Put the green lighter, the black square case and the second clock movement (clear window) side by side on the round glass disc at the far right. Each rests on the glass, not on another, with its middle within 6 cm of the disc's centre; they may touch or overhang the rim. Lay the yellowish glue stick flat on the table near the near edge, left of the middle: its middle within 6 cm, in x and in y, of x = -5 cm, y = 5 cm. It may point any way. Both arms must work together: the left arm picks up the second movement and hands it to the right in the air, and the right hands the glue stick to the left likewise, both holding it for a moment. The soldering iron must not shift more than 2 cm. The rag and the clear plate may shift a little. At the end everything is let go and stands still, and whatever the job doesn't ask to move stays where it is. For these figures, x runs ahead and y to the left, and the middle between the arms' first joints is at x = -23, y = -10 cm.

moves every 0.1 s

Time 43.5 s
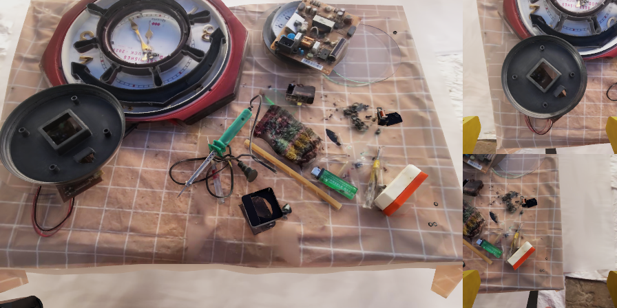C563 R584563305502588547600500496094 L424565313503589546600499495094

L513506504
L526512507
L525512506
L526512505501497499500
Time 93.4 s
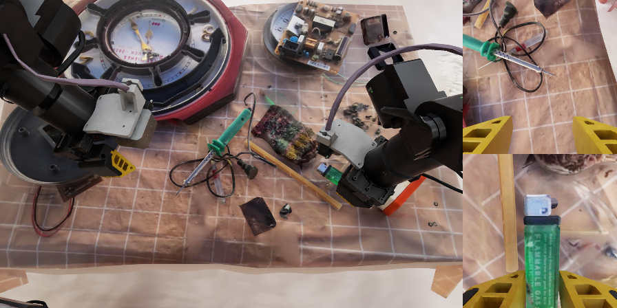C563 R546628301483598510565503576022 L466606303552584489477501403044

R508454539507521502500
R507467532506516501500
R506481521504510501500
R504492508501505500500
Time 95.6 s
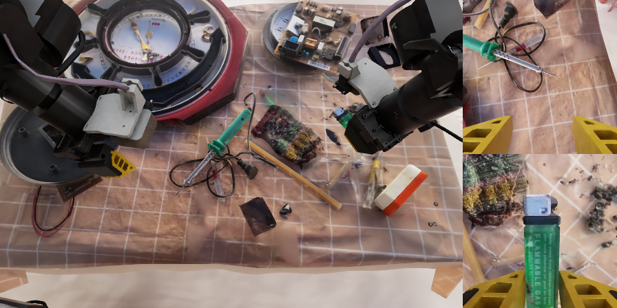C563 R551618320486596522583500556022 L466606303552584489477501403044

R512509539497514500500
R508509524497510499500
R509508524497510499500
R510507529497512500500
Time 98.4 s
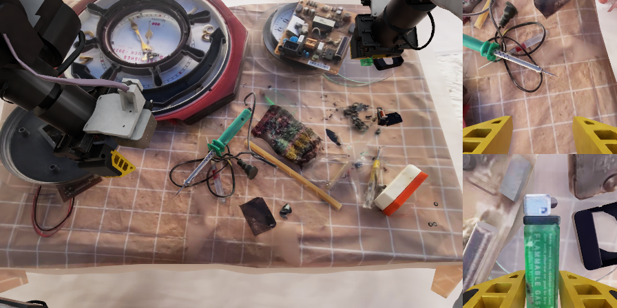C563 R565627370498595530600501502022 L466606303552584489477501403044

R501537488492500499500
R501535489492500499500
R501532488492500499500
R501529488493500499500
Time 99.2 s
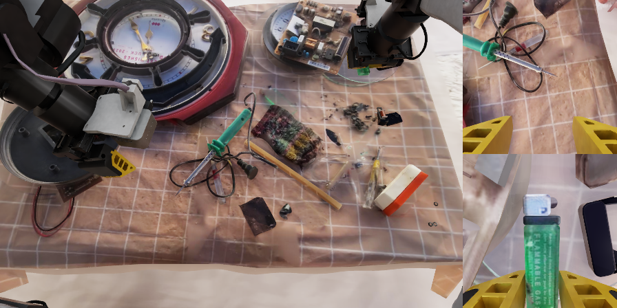C563 R565632369498596527600501502022 L466606303552584489477501403044

R501515494496500499500
R500506496
hold
hold
hold
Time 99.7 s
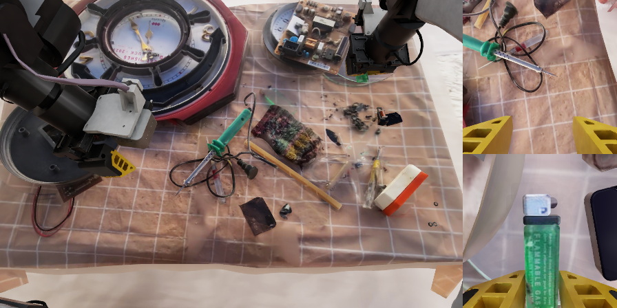C563 R566636367499597524600501502022 L466606303552584489477501403044

R500499500500500500515
R500500500500500500515
R500499500500500500509
hold
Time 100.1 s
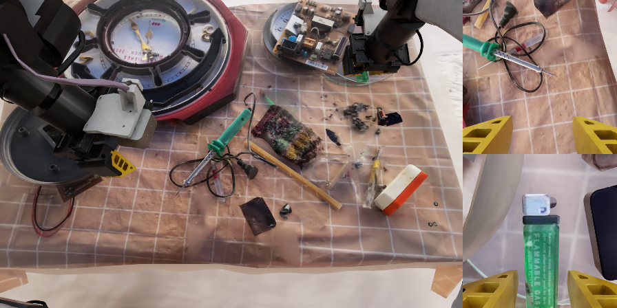C563 R566636367499597524600500502035 L466606303552584489477501403044

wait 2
R499494501
R499490501
R499482503
R499474507
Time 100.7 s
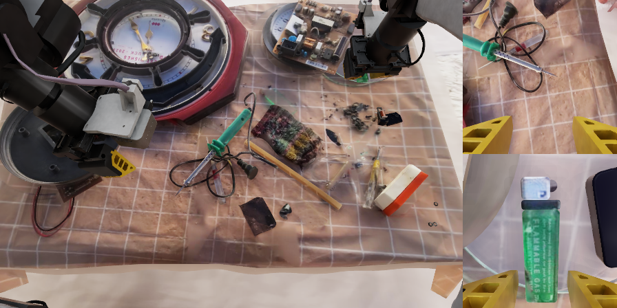C563 R566636365499598520600500502035 L466606303552584489477501403044

R493463504505495501500
R487458496506489502500
R482461480506485502500
R479460471508482502500
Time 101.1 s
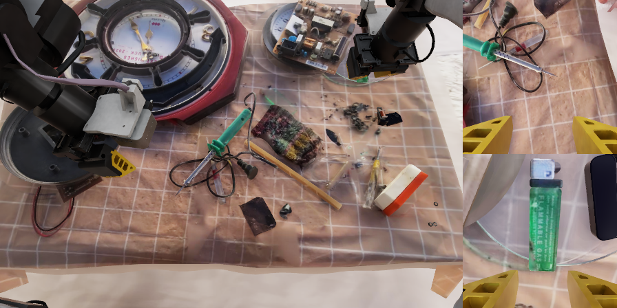C563 R565631360499598519600499508035 L466606303552584489477501403044

R474462468509481503500
R477470477507484503500
R478477476506484504500
R478481472506483504500
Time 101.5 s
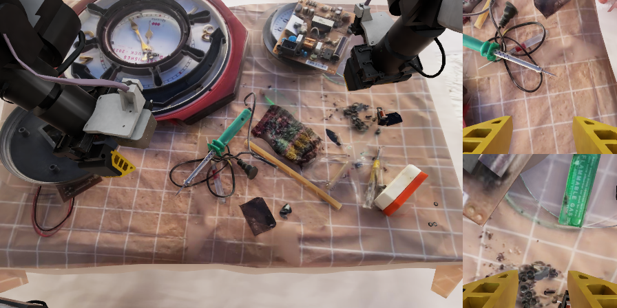C563 R560626350495597522598500522035 L466606303552584489477501403044

R476481464506481504500
R478478476507484504500
R477478476507484504500
R477482473507483504500
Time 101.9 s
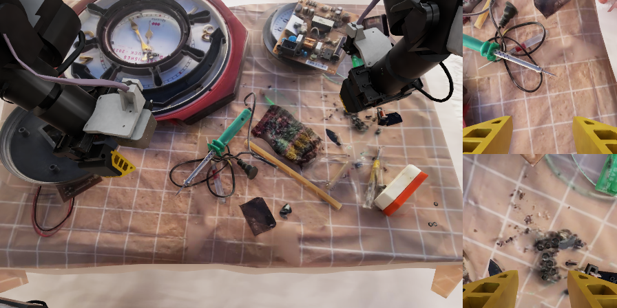C563 R556625341491597523594501534035 L466606303552584489477501403044

R475484464506481504500
R478483475506485504500
R478484475506485505506
R477487472507484505506
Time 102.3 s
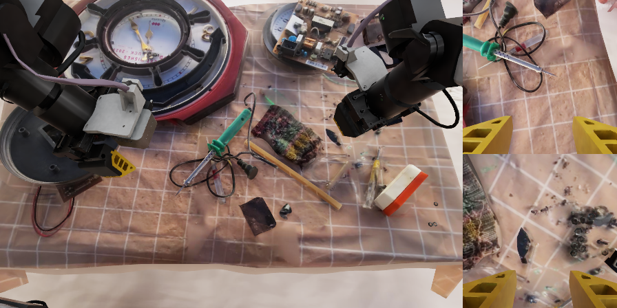C563 R551624328486596523588501548039 L466606303552584489477501403044

R475489463506481505500
R478487474506484504500
R478489475506484505500
R477492471506484505500
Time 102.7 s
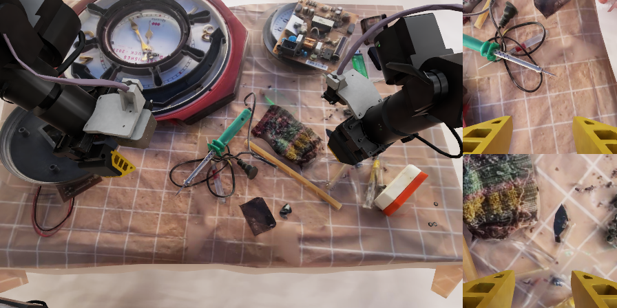C563 R546624317482596523580501560041 L466606303552584489477501403044

R476494465505482505500
R479491474505485505500
R481494480505488505500
R482498484505490504500
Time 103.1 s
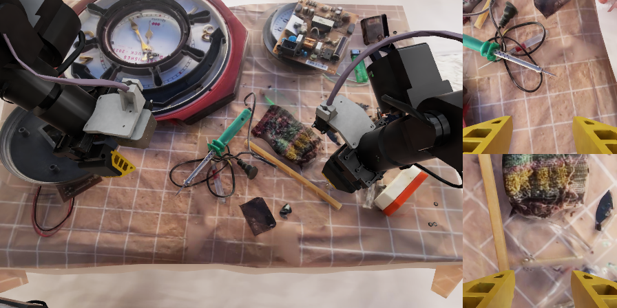C563 R542625308478595523572500569041 L466606303552584489477501403044

R483500484503490504500
R485498487503492504500
R487496490504493504500
R487494492504494504500
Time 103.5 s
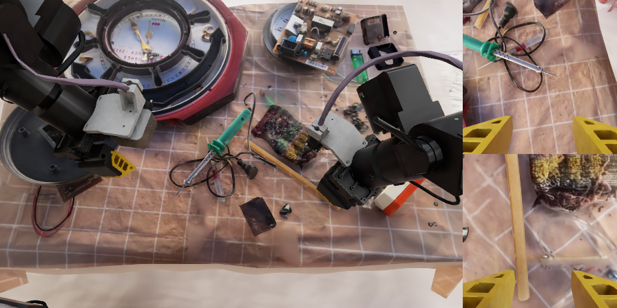C563 R539628303476595522568500573041 L466606303552584489477501403044

R488494493503494504500
R488495494503494504500
R488495494503494504500
R488495493503494504500
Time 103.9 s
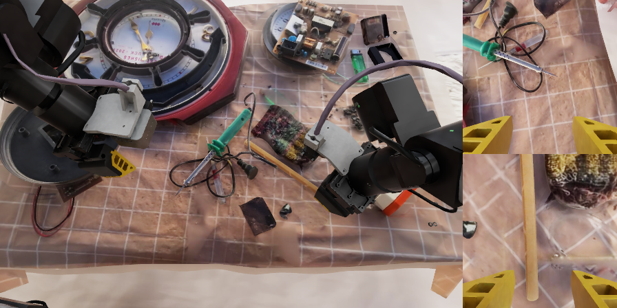C563 R538629300476595521566500575041 L466606303552584489477501403044

R489493496503495505500
R490491499503496505500
R491491500503497504500
R491491501503497504500
R491491501503497504500
